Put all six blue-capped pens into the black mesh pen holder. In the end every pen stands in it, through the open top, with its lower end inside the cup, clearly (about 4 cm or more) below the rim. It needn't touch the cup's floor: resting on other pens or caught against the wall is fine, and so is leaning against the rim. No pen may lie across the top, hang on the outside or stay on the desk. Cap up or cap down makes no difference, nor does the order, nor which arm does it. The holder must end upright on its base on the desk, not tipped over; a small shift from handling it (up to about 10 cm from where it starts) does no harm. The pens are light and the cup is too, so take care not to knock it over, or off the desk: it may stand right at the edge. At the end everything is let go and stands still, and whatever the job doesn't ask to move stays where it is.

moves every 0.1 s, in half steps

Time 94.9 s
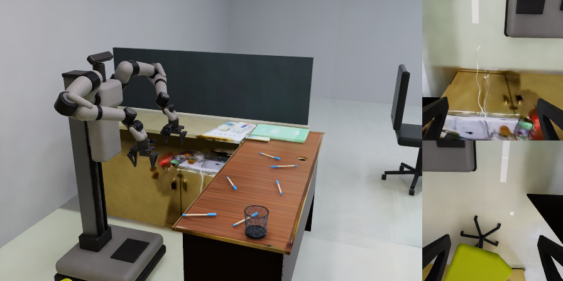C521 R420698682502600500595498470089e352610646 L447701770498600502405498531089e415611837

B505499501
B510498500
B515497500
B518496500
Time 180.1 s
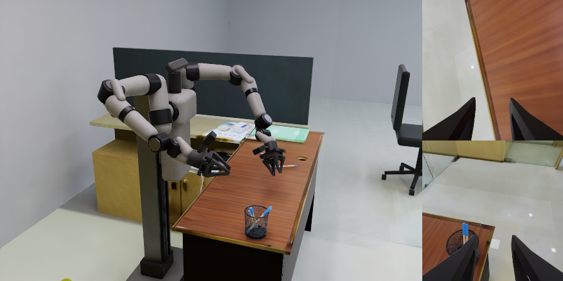C521 R516646559594532490489500401035e407591611 L571689644516575436438558552034e530596733

L541550646541524472500e486484542
L537546652540524474500e484484541
L532542656541526476500e484486541
L526538658544524479500e483486539
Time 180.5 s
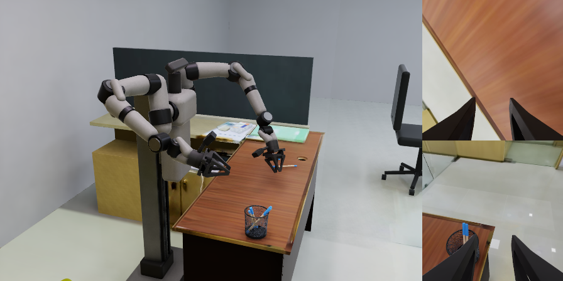C521 R516646559594532490489500401035e407591611 L577700675520588457460548579034e527594741

L523532656543522484500e483486537
L518526652540520487500e482488535
L514522647539518490500e481490533
L509516638537516490500e483490531
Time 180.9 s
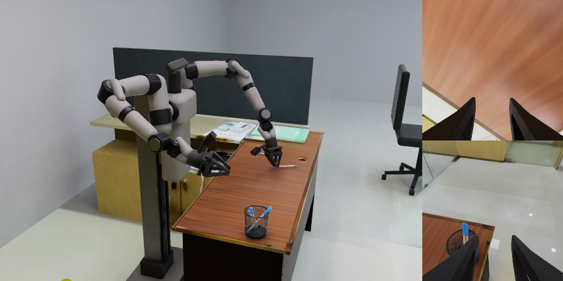C521 R516646559594532490489500401035e407591611 L579705702522595477476528593034e524592746

L507510626535514491500e483490526
L504506615530512495500e485492524
L500504597527512498500e487494519
L501502580522508497500e488494516
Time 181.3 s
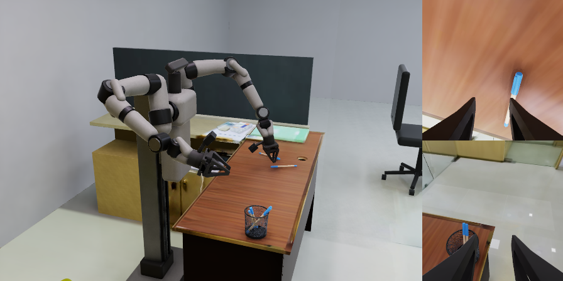C521 R516646559594532490489500401035e407591611 L580708726525597497487506599034e521590751

L502498558516506497500e492496513
L501496535508504498500e494496508
L501498516e497498503
L502498506
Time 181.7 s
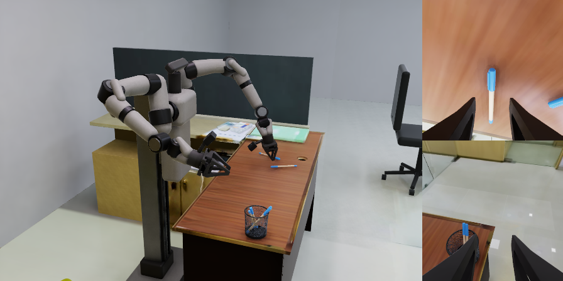C521 R516646559594532490489500401035e407591611 L579708733525597502489500599034e520590752

L503498501
hold
hold
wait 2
L503502501
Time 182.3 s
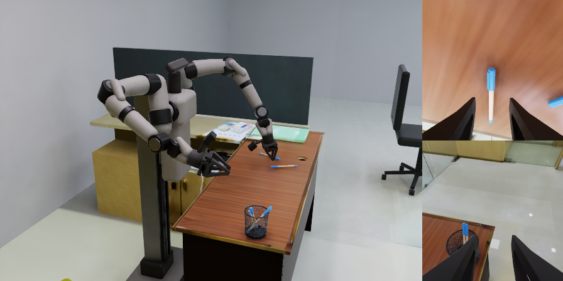C521 R516646559594532490489500401035e407591611 L579708733526597502489501599034e520590753

L504506501
L506510500
L504512501e502520525
L503512497e500524532
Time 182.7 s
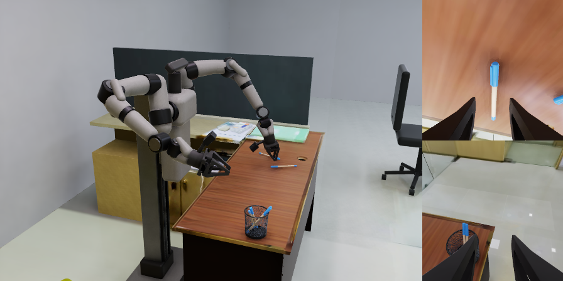C521 R516646559594532490489500401035e407591611 L583708732528596501490502599034e521592754

L499516509
L490522514504498505500
L497516503
L503512503e502520520
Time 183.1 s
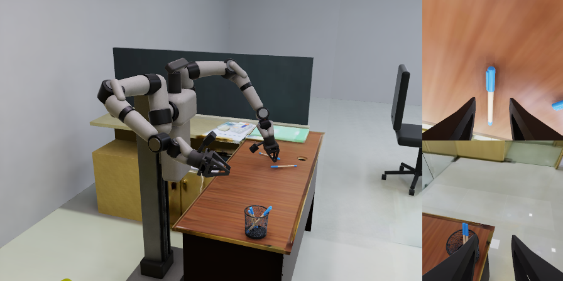C521 R516646559594532490489500401035e407591611 L582711733526596502489501599034e521594756

L502514499e501522523
L494518508
L490518514
L497512503
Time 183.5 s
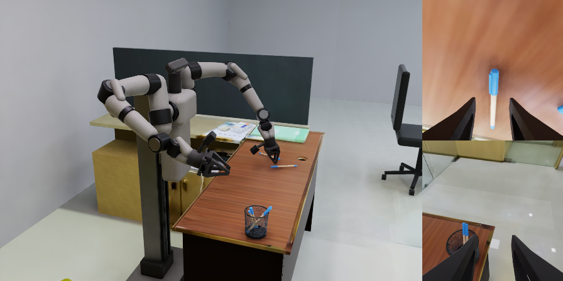C521 R516646559594532490489500401035e407591611 L583712732526596501489501599034e522597759

L501512502
L501514502
L501514497e505516509
L503514497e503516510
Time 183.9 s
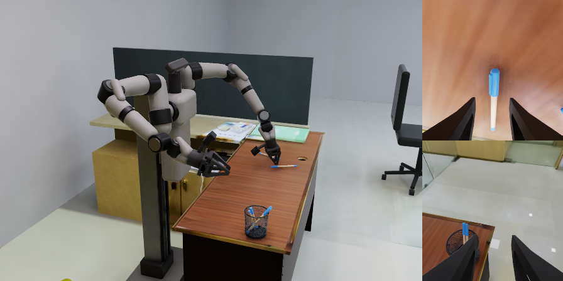C521 R516646559594532490489500401035e407591611 L584714732527596501490501599034e523599759

L497516505
L492520509
L497516505
L501514504
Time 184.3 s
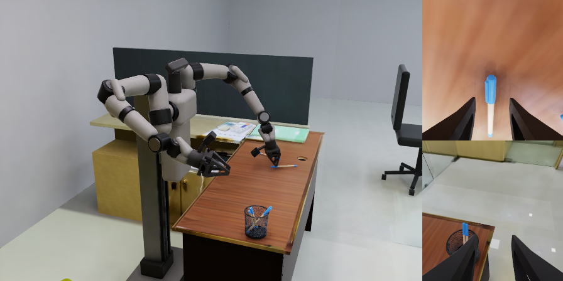C521 R516646559594532490489500401035e407591611 L584716733526597502489501599034e523601759

L500514500
L501512496
L503510495
L503508495
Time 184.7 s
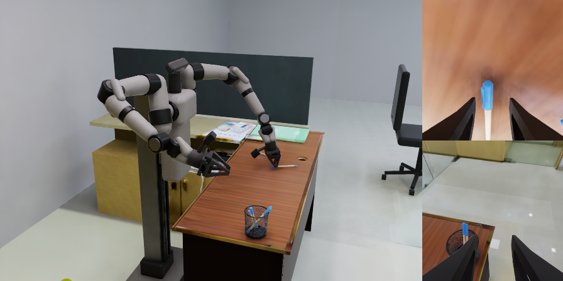C521 R516646559594532490489500401035e407591611 L584718734525597503489500599034e524602759

L503508495
L503508497
L503508495
L502506493
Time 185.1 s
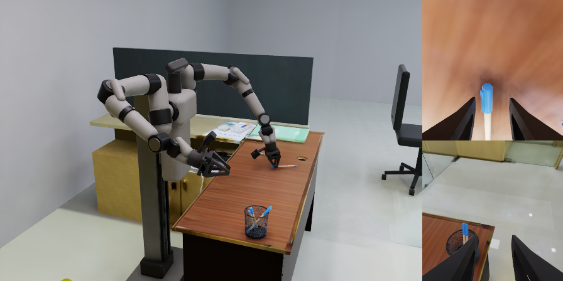C521 R516646559594532490489500401035e407591611 L584719734525597503489500599034e524603759

L502508493
L503508495
L501508497
L500500500
